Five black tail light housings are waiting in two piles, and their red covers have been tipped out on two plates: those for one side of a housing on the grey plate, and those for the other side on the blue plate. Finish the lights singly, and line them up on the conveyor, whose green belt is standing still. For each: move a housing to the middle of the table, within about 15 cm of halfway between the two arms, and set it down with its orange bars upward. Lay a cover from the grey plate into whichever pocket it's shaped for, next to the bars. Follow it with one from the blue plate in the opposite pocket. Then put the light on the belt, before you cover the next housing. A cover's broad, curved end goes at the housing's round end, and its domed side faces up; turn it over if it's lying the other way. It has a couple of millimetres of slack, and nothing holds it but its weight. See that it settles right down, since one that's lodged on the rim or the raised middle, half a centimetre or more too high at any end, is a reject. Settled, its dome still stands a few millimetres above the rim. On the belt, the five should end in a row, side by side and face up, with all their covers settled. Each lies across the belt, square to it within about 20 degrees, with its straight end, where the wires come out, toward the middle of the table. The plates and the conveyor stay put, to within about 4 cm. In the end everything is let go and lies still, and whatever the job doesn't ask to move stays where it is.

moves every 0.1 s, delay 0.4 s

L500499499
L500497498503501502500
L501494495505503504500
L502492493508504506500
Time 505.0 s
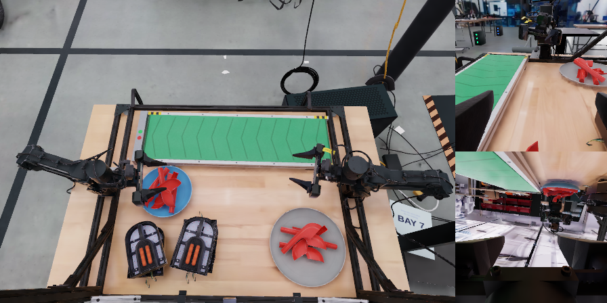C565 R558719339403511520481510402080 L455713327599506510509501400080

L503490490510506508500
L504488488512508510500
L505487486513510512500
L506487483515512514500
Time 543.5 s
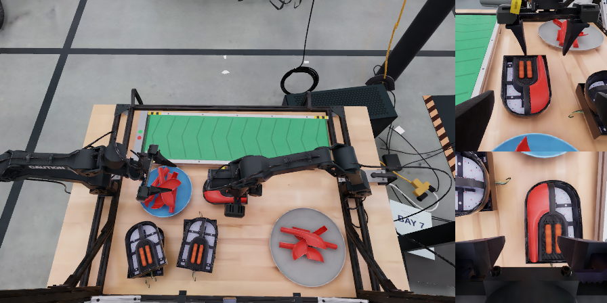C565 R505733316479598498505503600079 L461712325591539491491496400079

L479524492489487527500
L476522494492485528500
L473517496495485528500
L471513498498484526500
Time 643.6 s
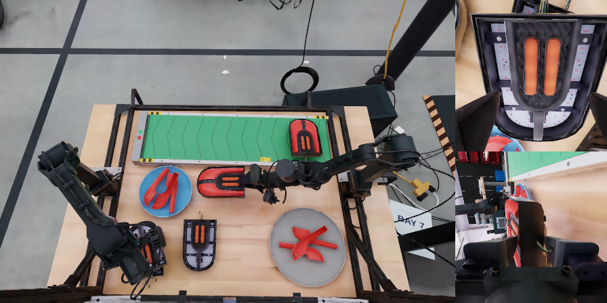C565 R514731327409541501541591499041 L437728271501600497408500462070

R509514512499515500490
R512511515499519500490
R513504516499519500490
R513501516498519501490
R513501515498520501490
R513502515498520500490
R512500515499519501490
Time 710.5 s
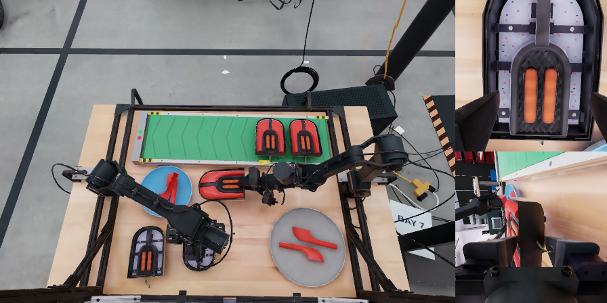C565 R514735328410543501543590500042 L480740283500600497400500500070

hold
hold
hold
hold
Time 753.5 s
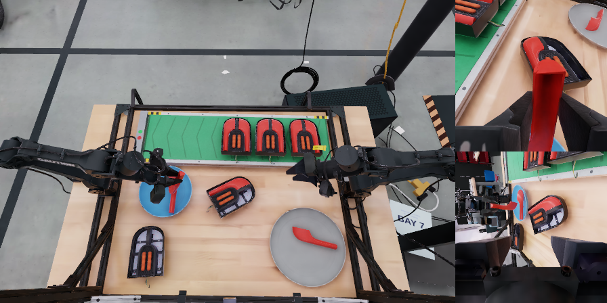C565 R553709327413550501550587499059 L466717327588548504513484402019

L497494498507503491500
L498497499504502495500
L499498500
hold
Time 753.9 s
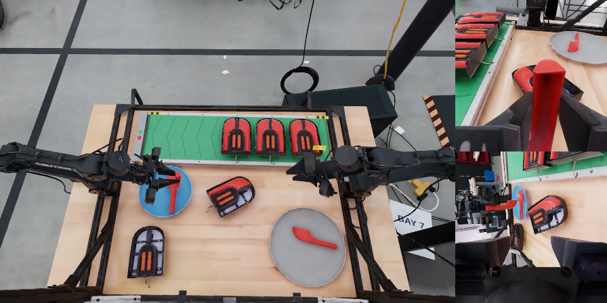C565 R553709327413550501550587499059 L465713326596529500501497400019

hold
hold
hold
hold
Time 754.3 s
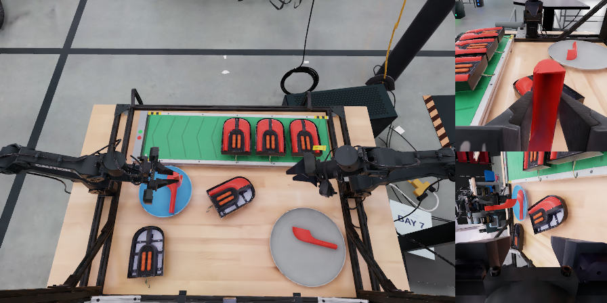C565 R553709327413550501550587499059 L465713326597524499499500400019

hold
R498499501
R494496501498501501500
R488492500495503502500
R481488499492504504500
R475485499490505505500
R469483500488506506500
R464482500485507507500
R459482499483508509500
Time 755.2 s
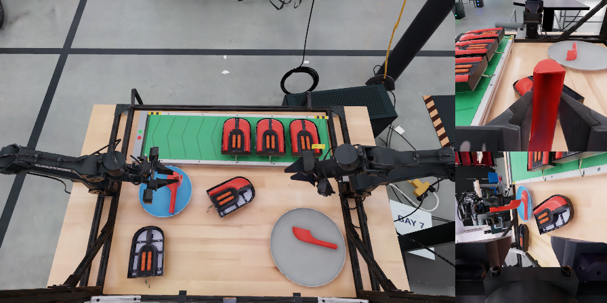C565 R549705327411546501546588493059 L465712326597524499499500400019

R455484499482508509500
R451486499481508509500
R449488499479508510500
R447493498478507511500
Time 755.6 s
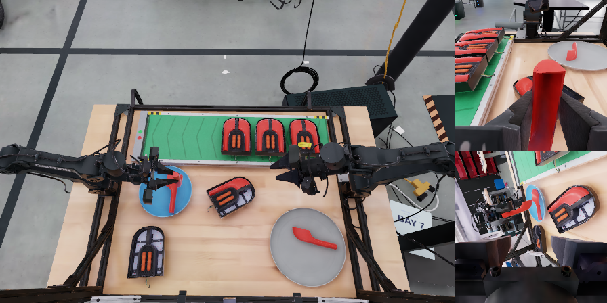C565 R535700327408540502538588471059 L465712326597524499499500400019

R447497498477506511500
R448500499477505511500
R449506498476505511500
R452511498476504511500
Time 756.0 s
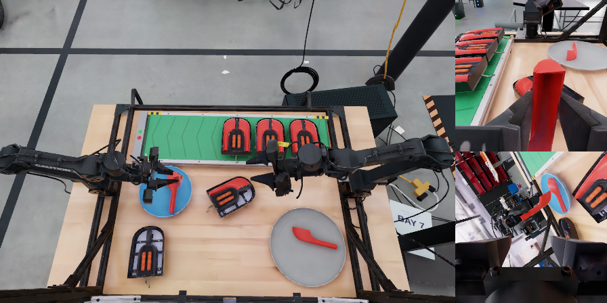C565 R514697327404528504521580444059 L465712326597524499499500400019

R456514498477503511500
R461517499477502511500
R465521499478502511500
R470522498479501510500
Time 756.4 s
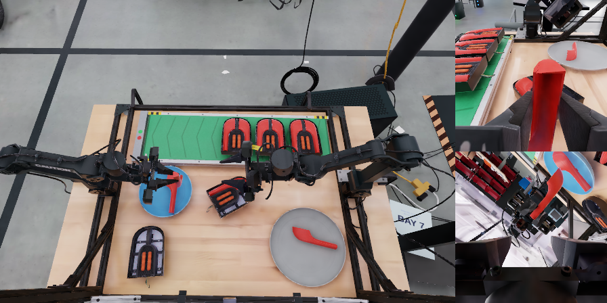C565 R494700326401515505505559420059 L465712326597524499499500400019

R475523499481500509500
R480522500482499509500
R485522500484499508500
R489520499487499506500
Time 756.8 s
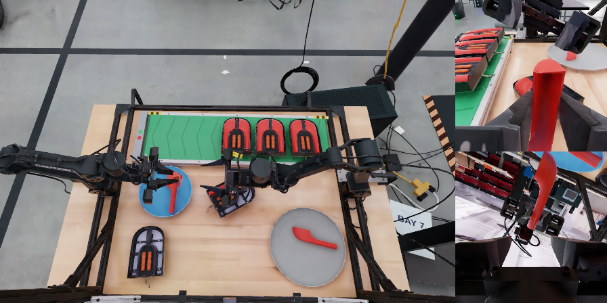C565 R480709325400502507495532406059 L465712326597524499499500400019

R492516499490499505500
R494511499493500504500
R497507500496500502500
hold
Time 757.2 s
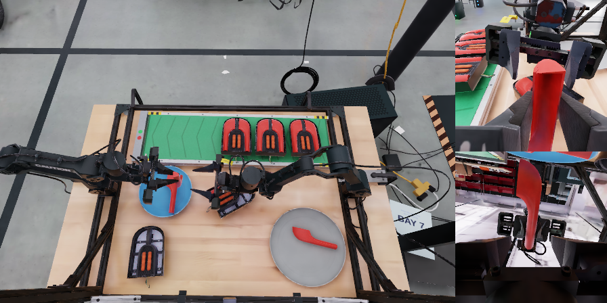C565 R473718325400493507493510401059 L465712326597524499499500400019

hold
hold
hold
hold
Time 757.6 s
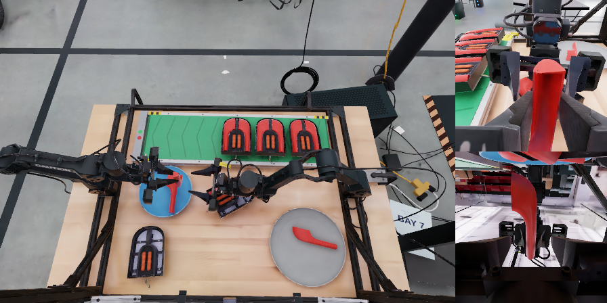C565 R472721325401491508492503400059 L465712326597524499499500400019

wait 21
R492497501500499500495
R486496502500498500495
R485496503501499499492
R491498501501499499492
R493499501500500500492
R493499501500500500492
R493499500500500500492
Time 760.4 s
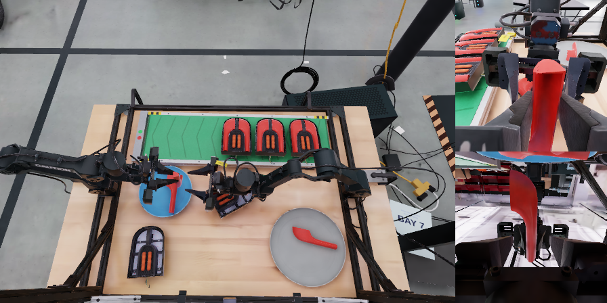C565 R468720325401491506494503400053 L465712326597524499499500400019

R493499501500500500492
R494500500500500500495
R495500501
R497500500
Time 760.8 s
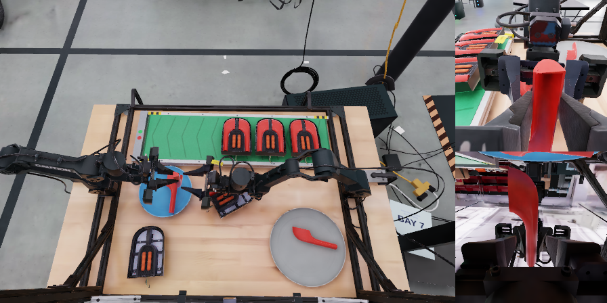C565 R465720326401491506494503400041 L465712326597524499499500400019

R497500500
R496499500
R497500500500500500495
R498501500500500500495
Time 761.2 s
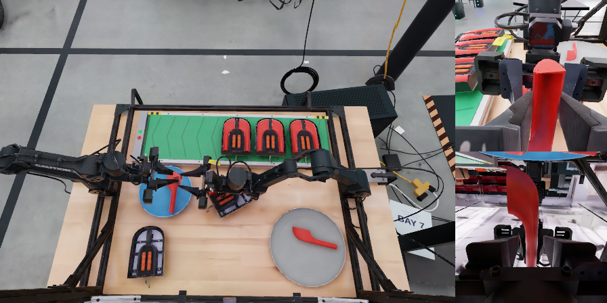C565 R463720326401491506494503400036 L465712326597524499499500400019

R499500500500500500492
R500500500500500500492
R500500500500500500492
R500500500500500500492
